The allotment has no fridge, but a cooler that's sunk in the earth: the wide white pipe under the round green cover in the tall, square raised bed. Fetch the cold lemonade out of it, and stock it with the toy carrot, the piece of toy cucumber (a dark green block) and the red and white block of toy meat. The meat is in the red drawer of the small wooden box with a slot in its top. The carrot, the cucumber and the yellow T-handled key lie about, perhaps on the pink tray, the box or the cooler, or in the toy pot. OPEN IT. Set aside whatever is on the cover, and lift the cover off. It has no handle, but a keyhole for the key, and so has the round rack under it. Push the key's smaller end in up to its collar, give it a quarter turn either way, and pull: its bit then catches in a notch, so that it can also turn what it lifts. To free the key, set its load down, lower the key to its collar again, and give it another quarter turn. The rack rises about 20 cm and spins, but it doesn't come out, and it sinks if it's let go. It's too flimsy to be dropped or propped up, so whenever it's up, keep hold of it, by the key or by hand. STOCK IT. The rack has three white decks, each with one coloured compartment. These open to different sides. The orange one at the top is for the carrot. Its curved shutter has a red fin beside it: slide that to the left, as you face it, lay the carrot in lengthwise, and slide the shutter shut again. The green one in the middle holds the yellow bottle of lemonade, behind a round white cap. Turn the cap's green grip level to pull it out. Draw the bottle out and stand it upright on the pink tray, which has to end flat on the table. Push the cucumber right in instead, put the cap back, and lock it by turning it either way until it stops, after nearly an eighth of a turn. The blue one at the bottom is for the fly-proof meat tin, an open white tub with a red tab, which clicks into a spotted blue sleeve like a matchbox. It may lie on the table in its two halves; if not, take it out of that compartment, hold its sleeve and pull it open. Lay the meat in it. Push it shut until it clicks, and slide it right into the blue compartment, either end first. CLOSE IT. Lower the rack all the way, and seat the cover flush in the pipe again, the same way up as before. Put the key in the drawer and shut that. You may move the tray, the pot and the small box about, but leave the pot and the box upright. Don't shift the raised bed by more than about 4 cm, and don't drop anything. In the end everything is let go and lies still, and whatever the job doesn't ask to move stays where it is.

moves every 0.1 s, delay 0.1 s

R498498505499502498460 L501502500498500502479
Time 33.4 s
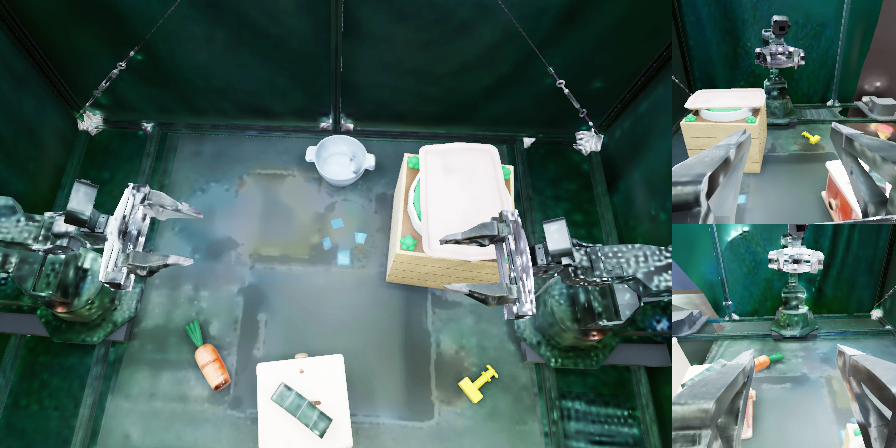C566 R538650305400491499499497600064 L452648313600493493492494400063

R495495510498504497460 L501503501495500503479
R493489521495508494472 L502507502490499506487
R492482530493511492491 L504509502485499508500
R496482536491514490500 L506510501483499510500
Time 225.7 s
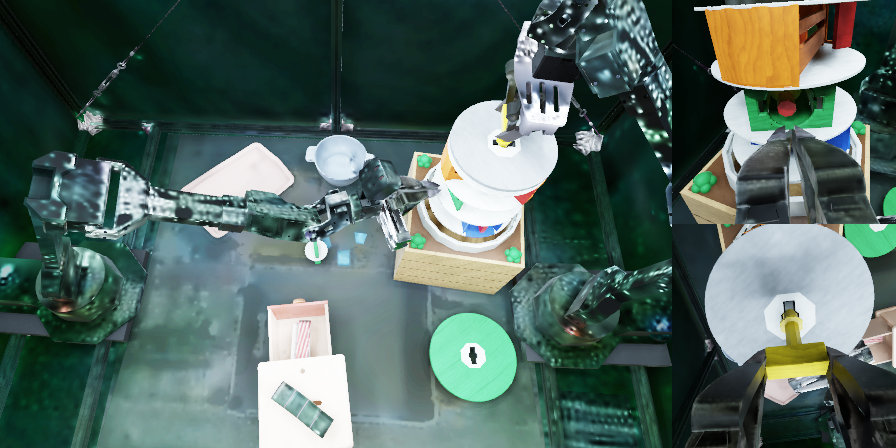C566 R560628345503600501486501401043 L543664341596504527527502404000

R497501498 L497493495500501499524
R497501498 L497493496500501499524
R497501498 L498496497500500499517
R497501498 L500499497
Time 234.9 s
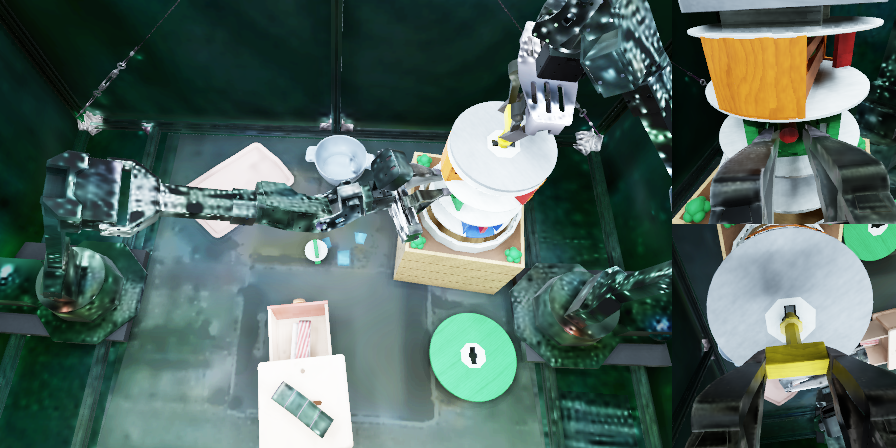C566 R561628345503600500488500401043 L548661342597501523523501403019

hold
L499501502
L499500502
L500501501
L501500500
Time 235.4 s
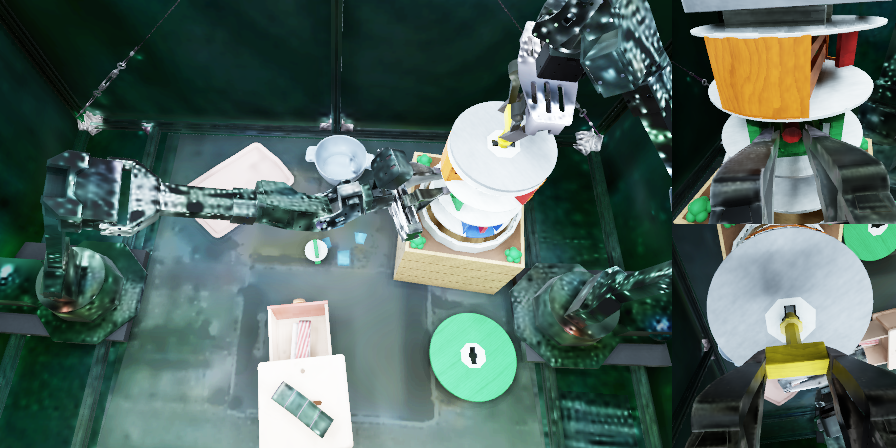C566 R561628345503600500488500401043 L548662342597501524524501403019

L502501500
L503501501
L503500501
L502499500
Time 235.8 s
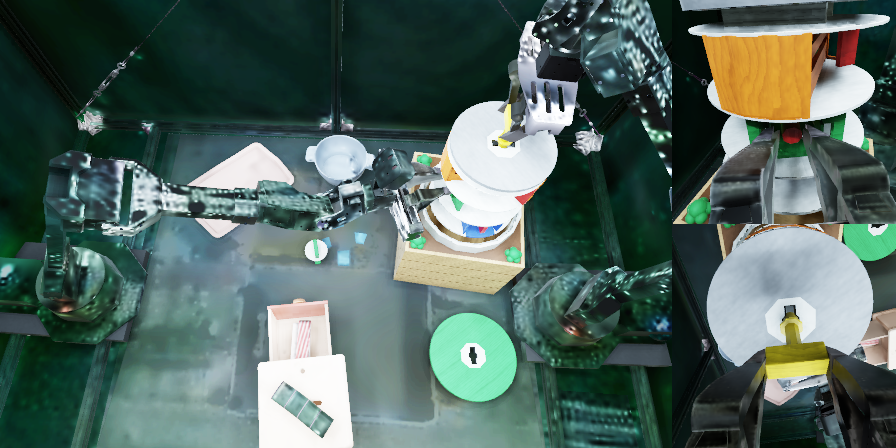C566 R561628345503600500488500401043 L548662343597501524524502403019

hold
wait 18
L501501500
L502500501
L502500501
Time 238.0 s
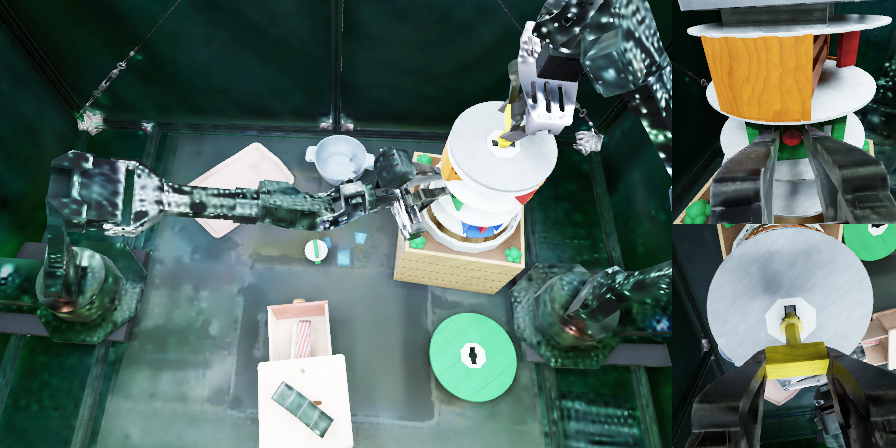C566 R561628345503600500488500401043 L549662343597501523523501403019

L502500501
L502500501
L502500501
hold
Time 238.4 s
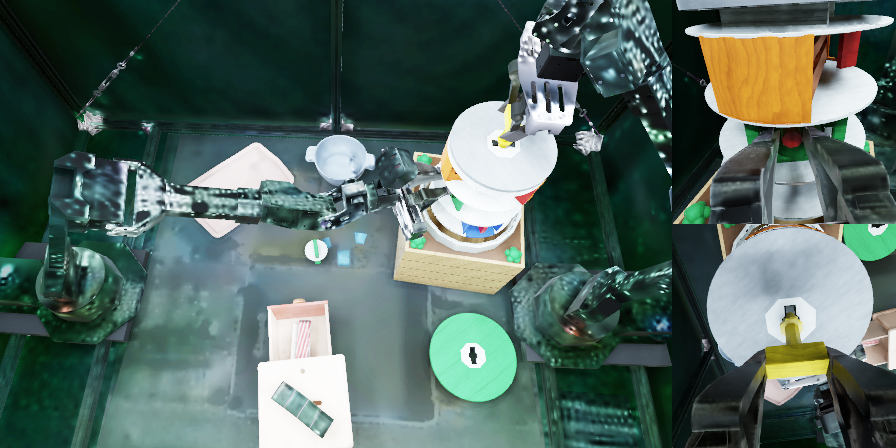C566 R561628345503600500488500401043 L550662343597501523523501403019

hold
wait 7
L501500501
L502499500
L502501501
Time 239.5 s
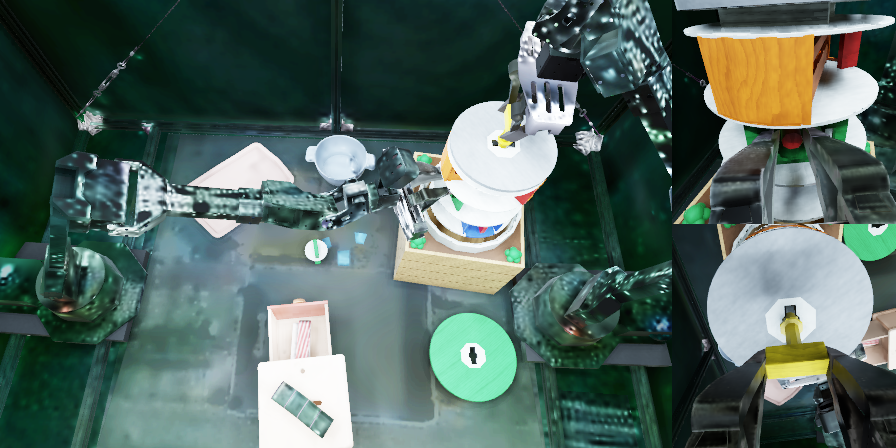C566 R561628345503600500488500401043 L550662343597501523523501403019

hold
hold
hold
hold
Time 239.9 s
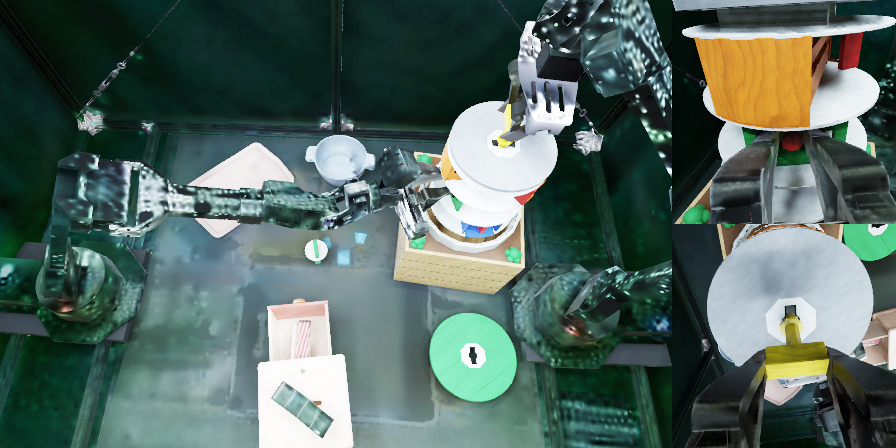C566 R561628345503600500488501401043 L551662343597501523523501403019

hold
hold
hold
L500500500500500500481
